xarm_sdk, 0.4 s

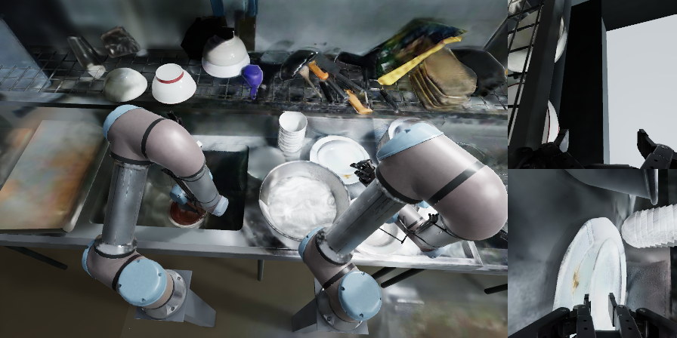R 524 -408 51, 70 50 -51, 42 30 86, 25. L 535 339 306, 30 36 88, -95 1 32, 87. Camera -131 -24 1002, 55 4 -83, 6 -100 -1
right.set_servo_cartesian([523.8, -408.2, 51.5, 120.9, -0.3, 125.7])
right.set_gripper_position(239)
left.set_servo_cartesian([534.7, 339.1, 305.8, 20.0, 20.2, 96.7])
left.set_gripper_position(842)

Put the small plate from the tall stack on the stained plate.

right.set_servo_cartesian([514.9, -415.4, 48.3, 128.3, -0.3, 125.8])
right.set_gripper_position(235)
left.set_servo_cartesian([534.6, 339.0, 305.8, 20.0, 20.2, 96.7])
left.set_gripper_position(847)
